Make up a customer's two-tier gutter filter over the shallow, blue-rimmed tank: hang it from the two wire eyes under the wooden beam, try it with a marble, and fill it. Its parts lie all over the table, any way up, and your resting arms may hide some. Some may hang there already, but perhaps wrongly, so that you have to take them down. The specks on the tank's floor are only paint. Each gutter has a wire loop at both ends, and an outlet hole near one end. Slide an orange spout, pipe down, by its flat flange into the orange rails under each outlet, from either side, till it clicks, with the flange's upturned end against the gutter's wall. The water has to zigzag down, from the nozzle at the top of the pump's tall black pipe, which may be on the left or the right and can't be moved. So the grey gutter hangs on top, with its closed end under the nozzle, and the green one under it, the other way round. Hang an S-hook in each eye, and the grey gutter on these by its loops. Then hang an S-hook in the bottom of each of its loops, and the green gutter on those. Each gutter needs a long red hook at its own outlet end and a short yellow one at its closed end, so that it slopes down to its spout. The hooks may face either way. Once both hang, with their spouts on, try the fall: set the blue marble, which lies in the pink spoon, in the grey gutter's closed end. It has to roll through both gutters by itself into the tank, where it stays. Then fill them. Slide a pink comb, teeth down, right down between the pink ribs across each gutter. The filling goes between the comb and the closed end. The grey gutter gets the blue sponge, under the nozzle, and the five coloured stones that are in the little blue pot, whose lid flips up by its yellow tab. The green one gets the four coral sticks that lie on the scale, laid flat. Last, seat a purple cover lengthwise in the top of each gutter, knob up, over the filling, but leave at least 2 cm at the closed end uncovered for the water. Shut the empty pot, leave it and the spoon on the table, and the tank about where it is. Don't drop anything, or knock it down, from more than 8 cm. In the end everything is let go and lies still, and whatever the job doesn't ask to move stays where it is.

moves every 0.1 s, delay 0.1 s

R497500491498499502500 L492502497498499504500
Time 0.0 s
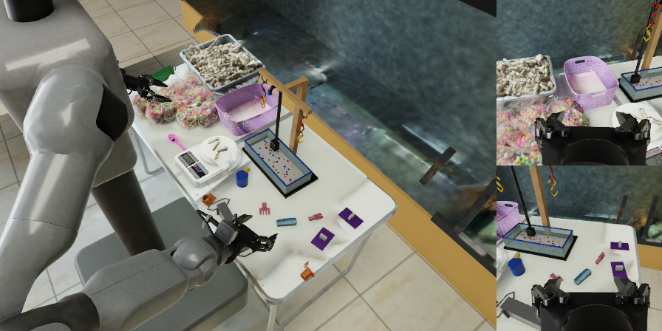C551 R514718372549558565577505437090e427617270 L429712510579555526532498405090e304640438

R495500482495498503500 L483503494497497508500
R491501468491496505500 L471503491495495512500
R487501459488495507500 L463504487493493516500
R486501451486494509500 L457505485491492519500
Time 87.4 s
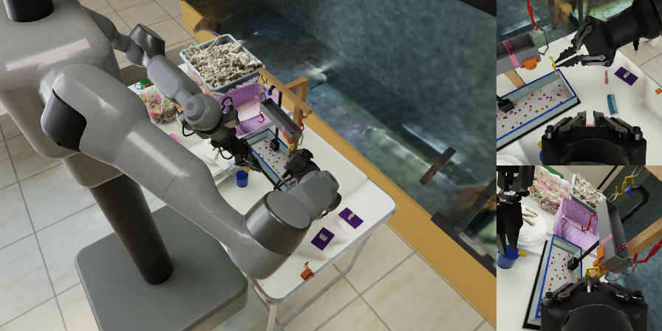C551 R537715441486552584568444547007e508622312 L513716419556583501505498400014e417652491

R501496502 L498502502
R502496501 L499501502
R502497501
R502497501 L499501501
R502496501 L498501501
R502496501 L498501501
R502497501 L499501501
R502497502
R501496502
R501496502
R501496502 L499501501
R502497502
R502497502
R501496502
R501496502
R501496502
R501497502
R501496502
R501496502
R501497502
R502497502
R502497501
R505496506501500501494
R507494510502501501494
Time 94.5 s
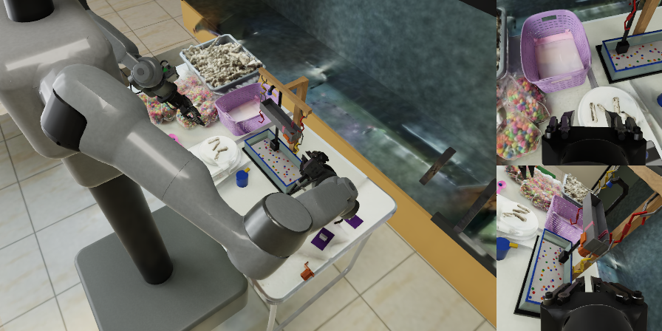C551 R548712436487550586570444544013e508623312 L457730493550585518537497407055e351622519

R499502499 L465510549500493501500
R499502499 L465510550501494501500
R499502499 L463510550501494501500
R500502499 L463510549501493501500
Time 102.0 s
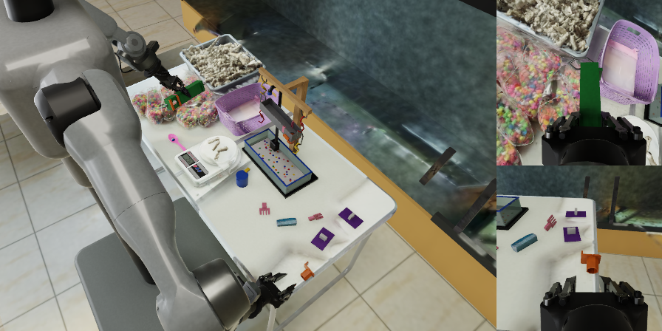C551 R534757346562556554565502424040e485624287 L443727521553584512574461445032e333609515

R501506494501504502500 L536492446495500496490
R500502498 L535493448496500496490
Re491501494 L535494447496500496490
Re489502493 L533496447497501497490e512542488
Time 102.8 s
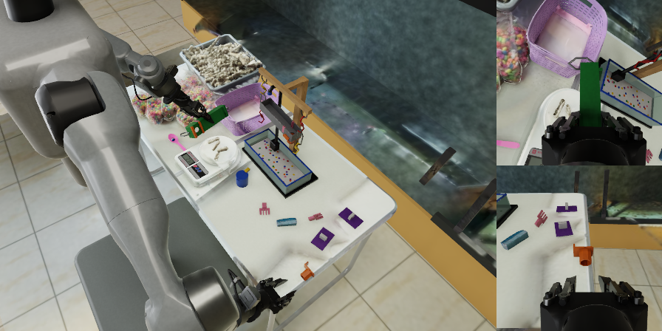C551 R534759344564558551561504421040e481626285 L469726482559580505571450451032e344637508

Re491502495 L532497449496500497490
Re489502494 L530498454497500498490e523538475
L526498462498500498490e519532475
R498501499 L520499468498500498490
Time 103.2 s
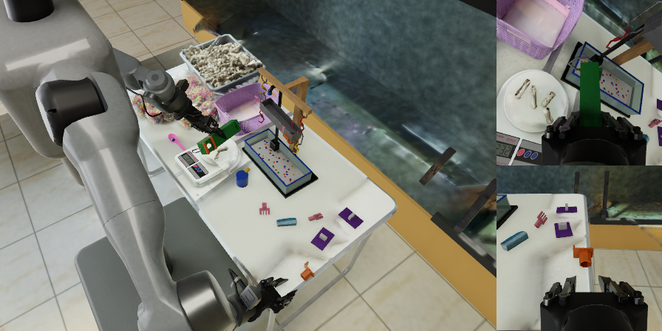C551 R535759344564557551561504421040e479626284 L481725462562579501570446453032e354652500

L514501480
L510501484499500499490
Re492502496 L506499493
Re492502496 L503498498
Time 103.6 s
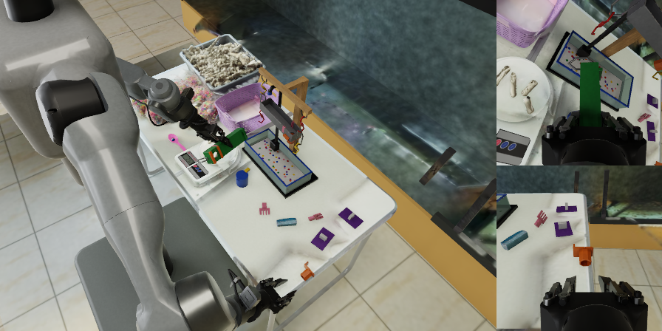C551 R534759344564558551561504421040e478626284 L486726454563578500569444454032e358659494

L502498500
L502498500
L501498500
hold
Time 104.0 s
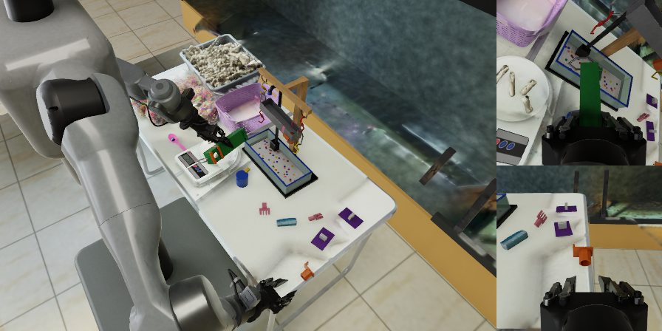C551 R534759344564558551561504420040e476627283 L486726454563578500569444454032e359659494

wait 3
R508501507
R516501513
R526500519
R530501521
R527505519e495517507
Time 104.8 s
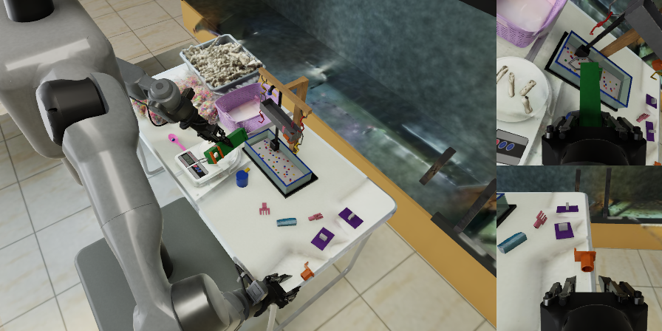C551 R539760348563559551561504421040e477629285 L487725453563577500569444454032e359659494

R523508516e493519507
R515508509
R510507506
R508502505501500500460
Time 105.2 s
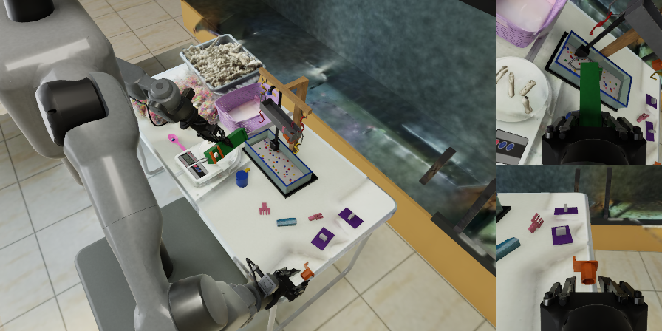C551 R546764353563558551561504421040e475635287 L487725453563577500569444454032e359659494

R505500502501500499460
R504499500500501499471
R503499500500501500476
R502499500500500500476
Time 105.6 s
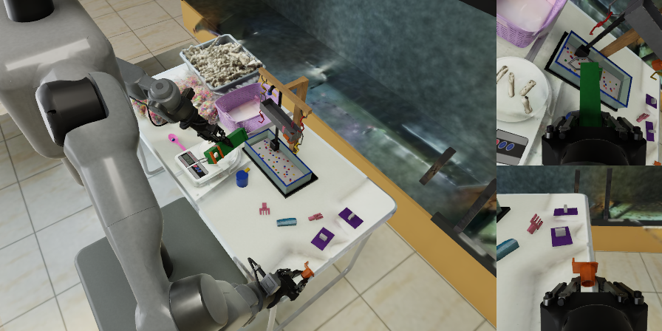C551 R547764354563558552561504421024e475636288 L487725453563577500569444454032e359659494

R502499500500500500476
R502499500
R502499499
R502499499
R503499499
R503499500
R502499500
R502499499
R502499499
R502499499
R502499499
R502499499
R502499500
R502499500
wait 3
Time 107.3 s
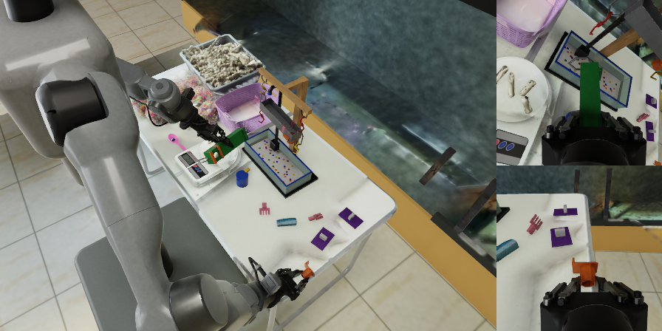C551 R547764354563558552561504421024e475635288 L487725453563577500569444454032e359659494

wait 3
R500490500
R501480500
R496471504498496496490
R491466508497492492490
R480474519495485487490
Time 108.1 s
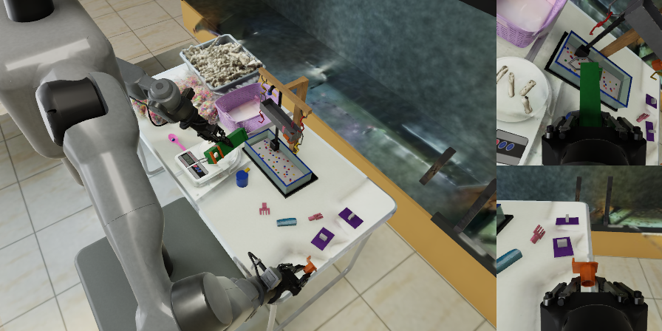C551 R548755356564556553563501422024e477630286 L487725453563577500569444454032e359659494

R474485525492481482490
R469492529492480481490
R468493531492480481490
R471492529492480481490
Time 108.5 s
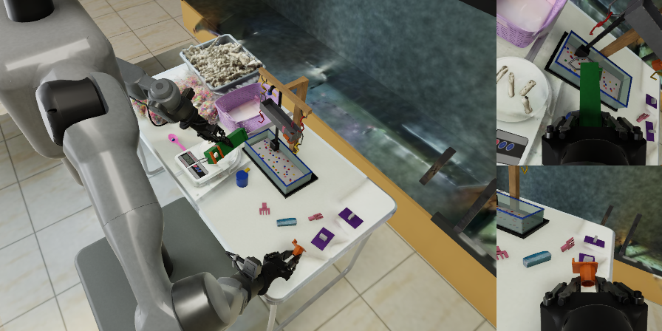C551 R539747367562545564578474443024e477630285 L487725453563577500569444454032e359659494

R472492529492480481490e492511502
R474492529492480480490e493510502
R473492528493481480490
R472492529492480481490
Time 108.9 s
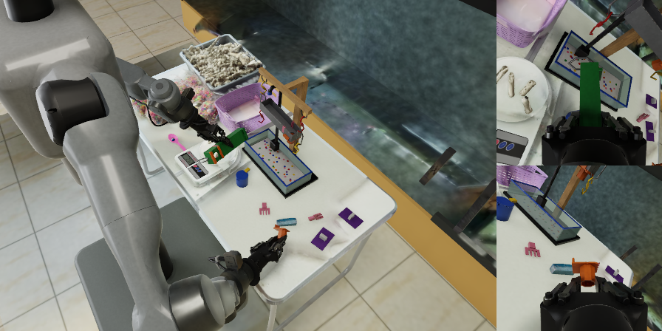C551 R528743379553537577579445472024e475633286 L487725453563577500569444454032e359659494

R473491530492480481490
R476489531493480480490
R475489530493480480490
R475489531492480480490
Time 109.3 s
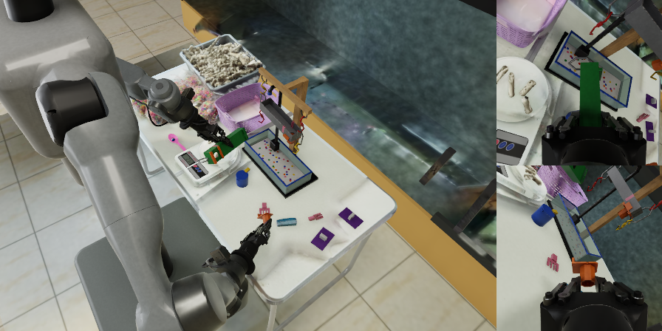C551 R517739391539533586563423501024e476634287 L487725453563577500569444454032e359659494

R474488531492480480490
R475488531493479480490
R475488531493479480490
R476488530492480479490
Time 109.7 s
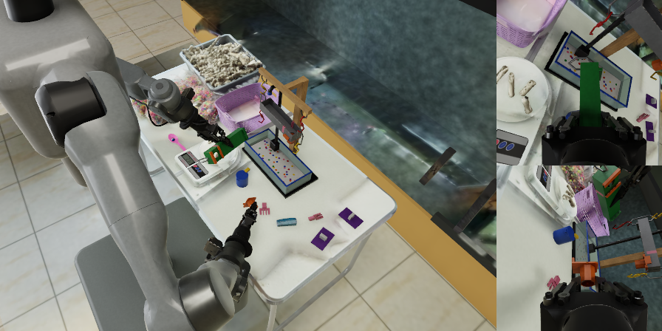C551 R505735403522535591534410526024e479633288 L487725453563577500569444454032e359659494

R476487531492480480490e516490505
R475487531493479480490e517491506
R476486532493479479490
R477487530493481480490
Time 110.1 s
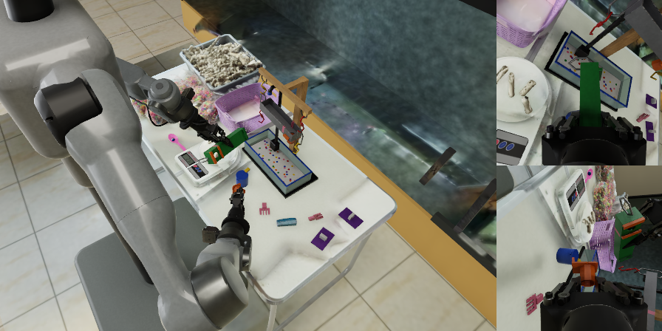C551 R494731415506542591496409542024e485630290 L487725453563577500569444454032e359659494

R478486529494482482490
R482487529496487488490
R486487530498492493490
R489490525499496497490
